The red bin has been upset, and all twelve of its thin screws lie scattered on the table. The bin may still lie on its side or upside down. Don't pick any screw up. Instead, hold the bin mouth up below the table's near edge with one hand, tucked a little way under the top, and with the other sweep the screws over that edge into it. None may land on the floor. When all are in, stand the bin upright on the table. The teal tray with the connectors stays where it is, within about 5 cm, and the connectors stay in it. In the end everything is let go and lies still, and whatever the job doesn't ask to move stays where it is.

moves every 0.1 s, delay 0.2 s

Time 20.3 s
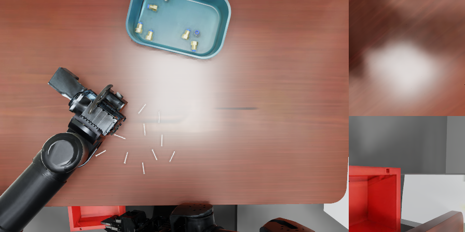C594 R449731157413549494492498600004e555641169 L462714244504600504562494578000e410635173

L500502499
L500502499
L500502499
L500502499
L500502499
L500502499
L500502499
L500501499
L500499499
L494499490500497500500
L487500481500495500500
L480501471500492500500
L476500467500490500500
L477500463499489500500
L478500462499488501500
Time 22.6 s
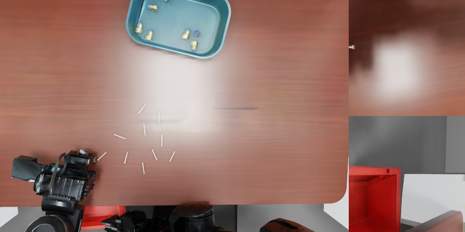C594 R449731157413549494492498600004e555641169 L444714206501600507516493598000e405621138

L502501453498481499500
L504501452497481499500
L507501453497482499500
L509501455498483500500
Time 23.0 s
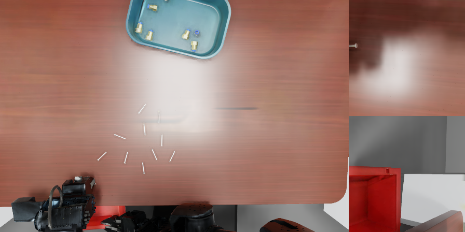C594 R449731157413549494492498600004e555641169 L443714190499600508489492599000e413614124

L509501461498486500500
L509501467497489499500
L505501480497494499500
L500500500500500500500
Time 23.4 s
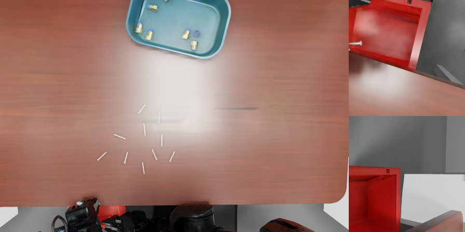C594 R449731157413549494492498600004e555641169 L446714176498600507470493595000e422607115

L500500500500500500500
L497500506
hold
hold
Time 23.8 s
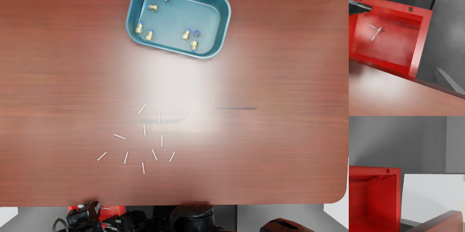C594 R449731157413549494492498600004e555641169 L447714175498600507467493594000e422607114

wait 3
L500493503
L502486506500501500500
L513489517500508500500
L523496525500514500500
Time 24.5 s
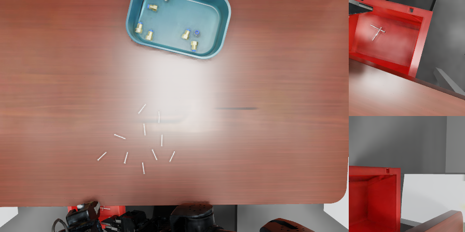C594 R449731157413549494492498600004e555641169 L447711176498600507467493594000e423608115

R512500500 L536499541501519500500
R523500500 L544499549501523500500
R539503500 L548499555502532499500e495545549
R547502501 L547499555501539499500e490542557
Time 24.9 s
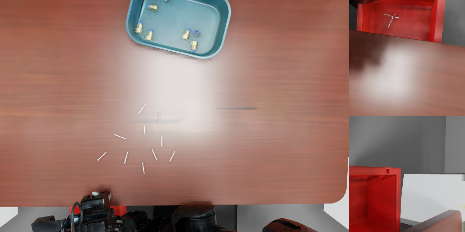C594 R454731157413549494492498600004e560641169 L460710188499600505493495600000e422618124

R543502501 L544499556502538500500
R535502501 L544498558503533500500
R517500501 L544498556502519500500
R507501501 L545497556502507500500
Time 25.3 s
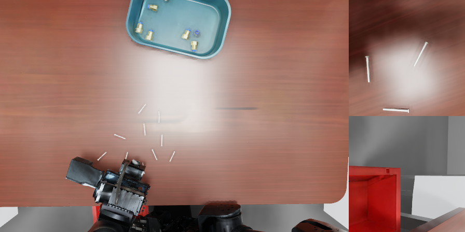C594 R468731157413549494492498600004e570640170 L477711205503600503540496592000e423631142

L540498545501508500500
L531498537501512500500
L515506523501508500500
L506512513502503500500e499503521
